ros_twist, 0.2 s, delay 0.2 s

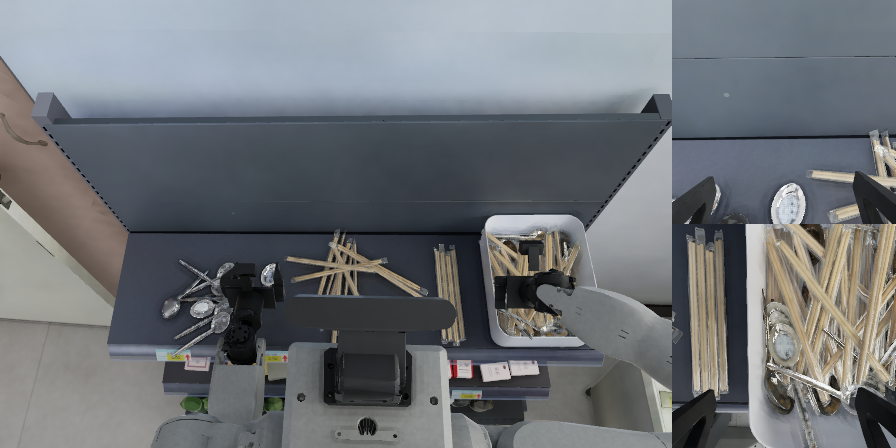R 395 -342 176, 37 0 -93, 1 -100 0, 89. L 455 232 151, 95 -2 -32, -2 -100 2, 89. Camera -48 19 1330, 46 3 -89, 2 -100 -2

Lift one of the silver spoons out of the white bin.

right_twist: {linear: {x: -0.004, y: -0.009, z: 0.002}, angular: {x: 0.00, y: 0.00, z: 0.00}}
right_gripper: {position: 0.090}
left_twist: {linear: {x: 0.000, y: 0.000, z: 0.000}, angular: {x: 0.00, y: 0.00, z: 0.00}}
left_gripper: {position: 0.089}
